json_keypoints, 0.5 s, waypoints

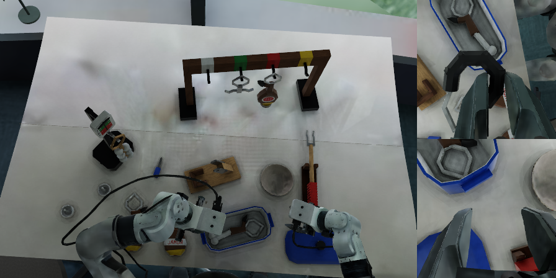R 273 -198 77, 21 58 -79, 96 -27 5, 47. L 215 42 184, -10 -41 -91, -97 24 0, 14. Camera 73 27 1132, 37 1 -93, 6 -100 1
{"right": {"points": [248.9, -267.1, 171.7, 241.4, -188.6, 75.2, 305.6, -206.4, 78.9]}, "left": {"points": [227.0, 91.4, 292.7, 198.8, 46.1, 183.9, 231.8, 38.1, 183.9]}}

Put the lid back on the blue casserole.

{"right": {"points": [120.0, -388.0, 127.5, 157.6, -298.3, 49.6, 206.9, -343.8, 49.8]}, "left": {"points": [226.9, 91.4, 292.4, 205.5, 44.5, 183.7, 224.9, 39.7, 183.7]}}
